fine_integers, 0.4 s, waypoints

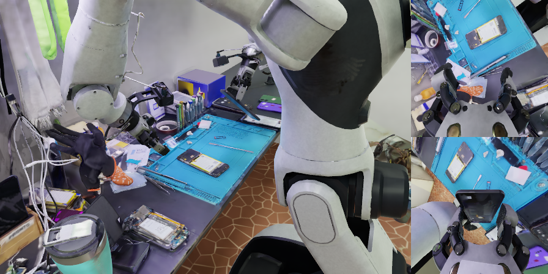R 272 -119 142, 14 54 -83, 65 -68 -34, 79. L 339 230 132, -17 -66 -73, -85 47 -23, 99. Camera -136 791 549, 44 -75 -49, -87 -50 0
27245,-11854,14151,-24692,-8576,-4375,7917,33889,22985,13220,11912,-22443,7355,9896

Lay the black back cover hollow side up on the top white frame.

25659,-17192,11307,-28394,-4963,-559,6487,35045,30510,12217,10156,-26362,4809,10032
